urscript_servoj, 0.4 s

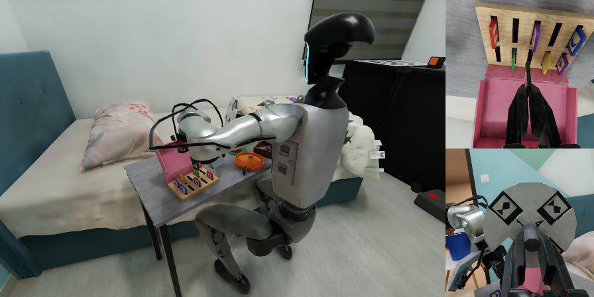R joints -14 -22 39 -25 32 -8 10, 234 69 325, 45 73 52, 88 -45 -14, 15. L joints -19 78 -13 -12 40 -56 -57, 244 246 191, 32 0 -95, -15 99 -5, 4. Camera -272 501 563, 70 -51 -49, -59 -81 0
servoj([-0.2483, -0.3807, 0.6741, -0.4417, 0.5589, -0.1449, 0.1780]) # right
rq_move(207) # right
servoj([-0.3397, 1.3579, -0.2188, -0.2025, 0.6983, -0.9850, -0.9873]) # left
rq_move(243) # left

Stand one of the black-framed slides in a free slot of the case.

rq_move(255) # right
servoj([-0.3733, 1.3445, -0.2349, -0.2275, 0.7534, -0.9793, -1.0193]) # left
rq_move(255) # left
